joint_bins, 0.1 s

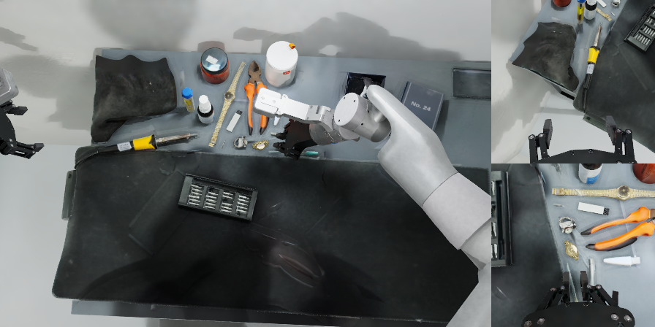R joints 76 38 -91 -77 43 35 46, 500 -69 58, 10 50 -86, 98 -21 -1, 13. L joints -98 76 100 -76 -42 22 -71, 460 393 202, 29 -50 -82, -87 -50 0, 70. Camera 142 -10 1208, 26 1 -97, 4 -100 0

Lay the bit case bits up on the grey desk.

126 127 129 121 131 133 124 115 128 128 128 128 128 128 128 255
